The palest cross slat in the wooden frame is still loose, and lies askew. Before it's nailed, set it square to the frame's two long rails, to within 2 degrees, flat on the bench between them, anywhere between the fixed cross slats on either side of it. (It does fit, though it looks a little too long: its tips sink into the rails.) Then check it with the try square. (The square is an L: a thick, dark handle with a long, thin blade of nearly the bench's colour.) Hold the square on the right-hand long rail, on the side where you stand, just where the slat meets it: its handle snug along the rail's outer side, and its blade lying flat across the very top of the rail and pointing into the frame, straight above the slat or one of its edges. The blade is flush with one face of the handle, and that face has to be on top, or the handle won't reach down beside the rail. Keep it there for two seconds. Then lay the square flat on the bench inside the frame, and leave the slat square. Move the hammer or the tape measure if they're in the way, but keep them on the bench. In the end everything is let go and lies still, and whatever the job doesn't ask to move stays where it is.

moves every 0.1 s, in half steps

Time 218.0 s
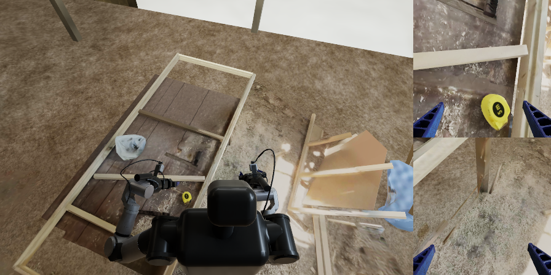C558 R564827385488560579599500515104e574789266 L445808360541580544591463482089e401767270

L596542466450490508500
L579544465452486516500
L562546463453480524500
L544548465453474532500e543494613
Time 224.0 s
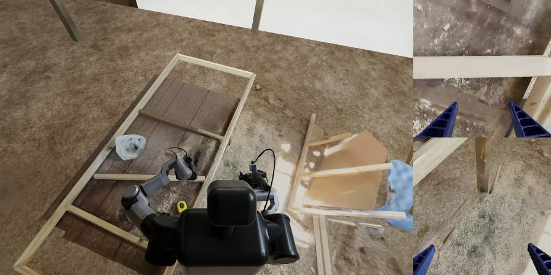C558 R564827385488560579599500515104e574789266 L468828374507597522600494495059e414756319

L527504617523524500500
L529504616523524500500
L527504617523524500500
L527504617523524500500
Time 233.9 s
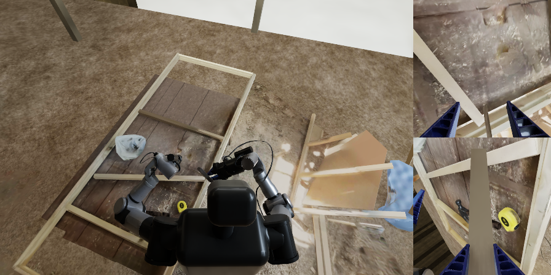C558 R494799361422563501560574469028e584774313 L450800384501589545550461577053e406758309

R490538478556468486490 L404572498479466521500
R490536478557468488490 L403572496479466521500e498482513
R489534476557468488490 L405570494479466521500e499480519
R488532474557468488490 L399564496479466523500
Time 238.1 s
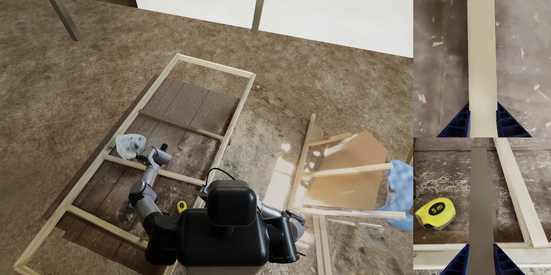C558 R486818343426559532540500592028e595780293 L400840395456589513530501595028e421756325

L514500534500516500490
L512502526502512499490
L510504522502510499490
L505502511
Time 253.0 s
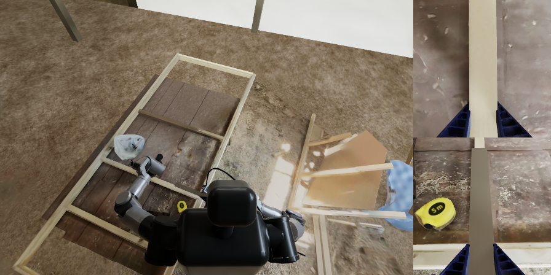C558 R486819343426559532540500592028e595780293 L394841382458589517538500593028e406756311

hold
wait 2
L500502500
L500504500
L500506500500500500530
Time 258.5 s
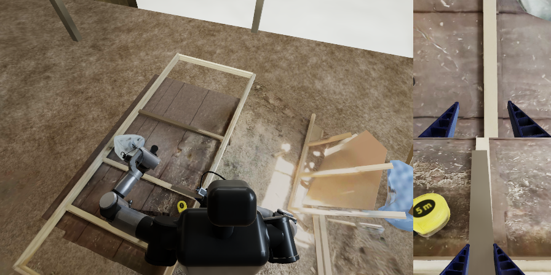C558 R477834346425558531538500593028e587783294 L394808377458589517539500592056e396740307

hold
hold
hold
hold
R500504500
R500506500
R500500500
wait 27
R501498502504498505490
R502496501505498509490
R504498501504498505490
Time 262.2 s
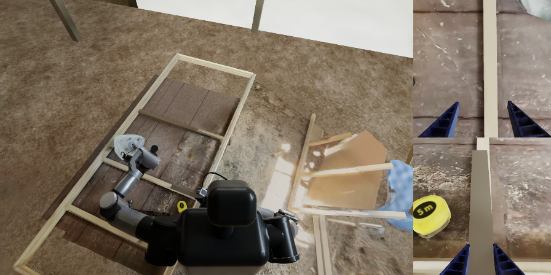C558 R477833346422555531537500593028e588783293 L394808377458589517539500592056e396740307

hold
hold
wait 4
R500504500
R500504500
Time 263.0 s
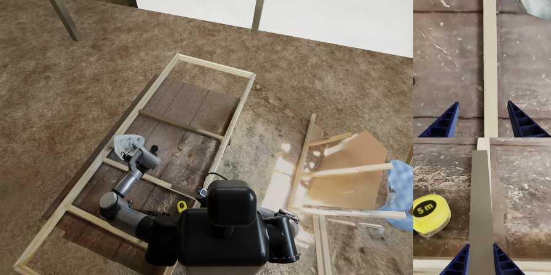C558 R477833346422554531537500593028e589782293 L394808377458589517539500592056e396740307

R500506500
R500506500
R500508500
R500500500
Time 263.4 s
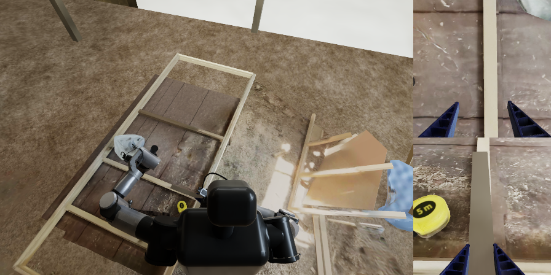C558 R477834346422554531537500593028e589782293 L394808377458589517539500592056e396740307

hold
hold
hold
hold
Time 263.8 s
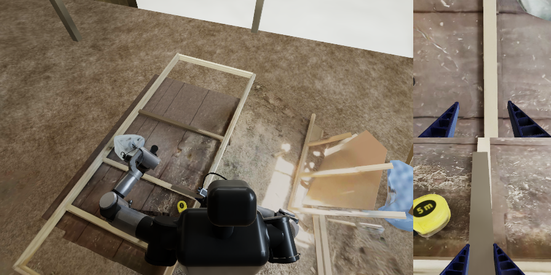C558 R477834346422554531537500593028e589782294 L394808377458589517539500592056e396740307

R498500501
R497500503
hold
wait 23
R503472503
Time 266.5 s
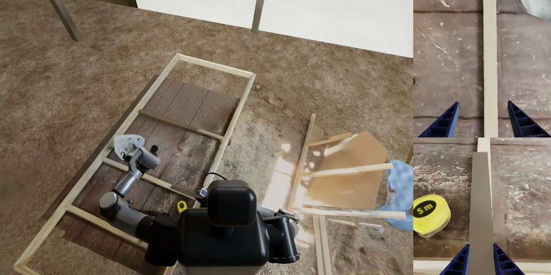C558 R477833346422555531537500593028e588782294 L394808377458589517539500592056e396740307

R507444504
R498452542503502503490
R491480577503504503490
R490498603502506499490
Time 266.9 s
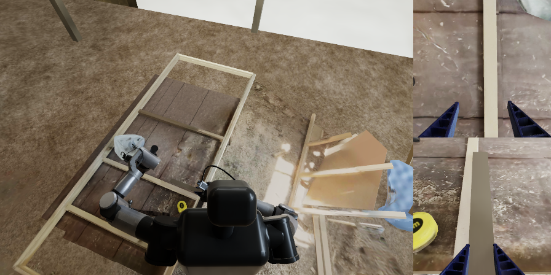C558 R477826353422554532538500593028e588780299 L394808377458589517539500592056e396740307

R487502608500508500490
R488500610501508502490
R490502609500508500490
R490504609502508499490
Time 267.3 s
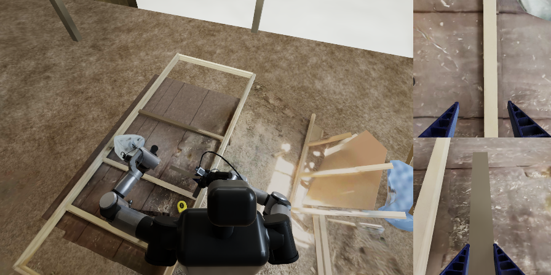C558 R474827375423554535542501591028e580776313 L394808377458589517539500592056e396740307

R488506605502506499490
R495534576
R498556552501504498490
R504570522
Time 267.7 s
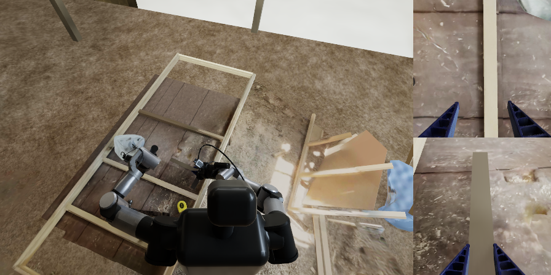C558 R471832391424553537544500590028e570771322 L394808377458589517539500592056e396740307

R505562509
R505546503
R505530503
R503514503
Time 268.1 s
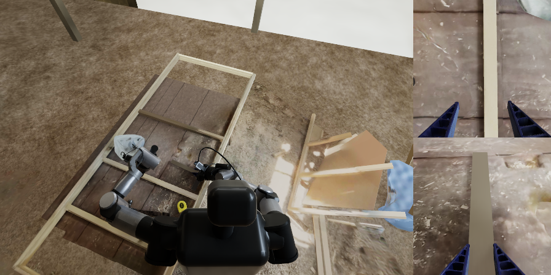C558 R471842391425554538544500590028e564772321 L394808377458589517539500592056e396740307

R503504503
R504502501
R504502501
hold
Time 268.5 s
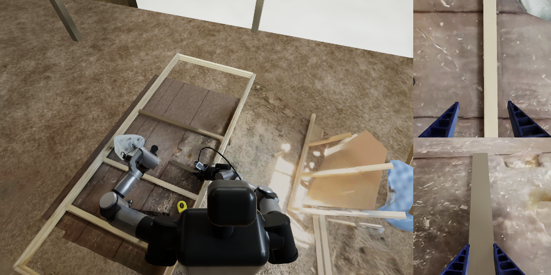C558 R471842392425554538545500589028e564772321 L394808377458589517539500592056e396740307

hold
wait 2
R502502501500500500523
R502502501500500500523
R502502501498502501519
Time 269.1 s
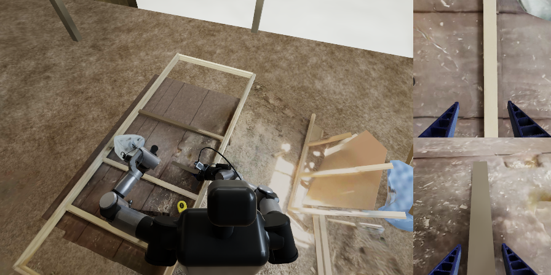C558 R472842392424553538545500589047e564772321 L394808377458589517539500592056e396740307

hold
hold
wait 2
R500498500
R500496500
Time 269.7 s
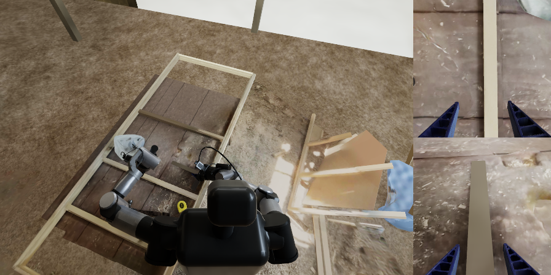C558 R472842392425554538546501589050e564772321 L394808377458589517539500592056e396740307

R507464494
R514434490
R524418481
R533416476
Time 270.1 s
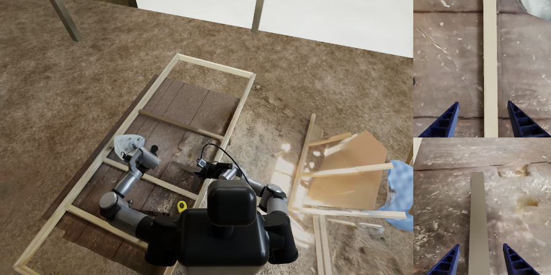C558 R477829390425554539546501589050e577769321 L394808377458589517539500592056e396740307

R551414473
R556408470
R532446480
R502482491
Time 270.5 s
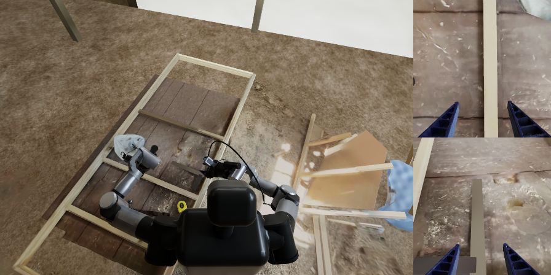C558 R486816386425553539546500589050e590767319 L394808377458589517539500592056e396740307

R496500495
R497500497
R497500497
R497500497
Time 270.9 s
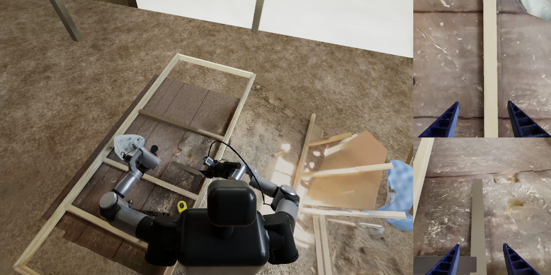C558 R486816386425553539546500589050e590767319 L394808377458589517539500592056e396740307

R497500497
R497500497
hold
hold
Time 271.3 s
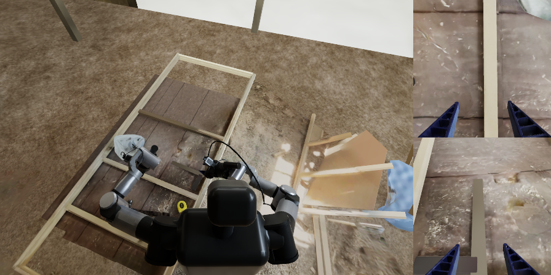C558 R486816386425554539546501589050e589767319 L394808377458589517539500592056e396740307

hold
hold
hold
hold
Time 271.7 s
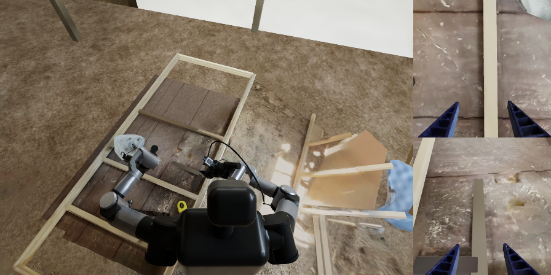C558 R486816386425554538546501589050e589767319 L394808377458589517539500592056e396740307

done
